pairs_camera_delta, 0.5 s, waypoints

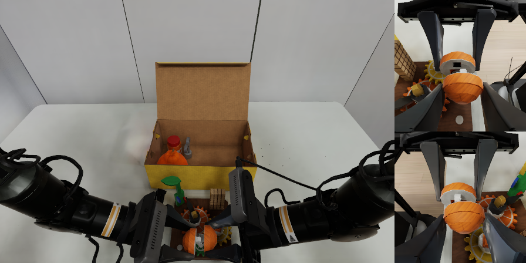R 29 204 402, -85 36 40, 5 -69 72, 45. L -19 208 399, 87 40 30, -6 67 -74, 45. Camera 491, -2 -73 -68

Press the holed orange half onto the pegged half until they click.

R: position x=-6 y=+2 z=+4 rotation rx=+0.3 ry=-1.2 rz=+0.3 grip=-45 | L: position x=+5 y=+0 z=+7 rotation rx=+0.6 ry=-0.1 rz=-1.2 grip=-45
